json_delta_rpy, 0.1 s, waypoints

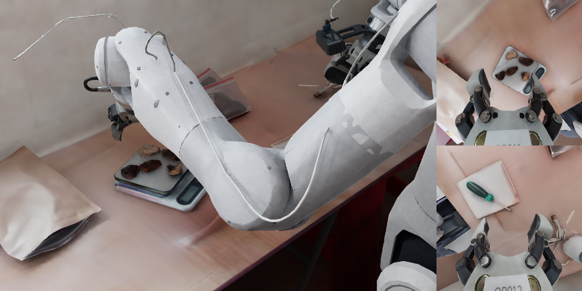R 409 -136 103, 25 43 -87, 87 -50 0, 88. L 553 273 121, 44 -33 -84, -59 -80 1, 86. Camera -253 815 732, 61 -56 -56, -67 -74 0

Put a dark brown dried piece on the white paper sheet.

{"right": {"position": {"x": -5.7, "y": 16.4, "z": -7.4}, "rotation": {"roll": -3.9, "pitch": 2.0, "yaw": 8.5}, "grip": 0.62}, "left": {"position": {"x": 1.9, "y": 8.3, "z": -9.7}, "rotation": {"roll": 2.2, "pitch": 2.7, "yaw": -4.4}, "grip": 0.61}}
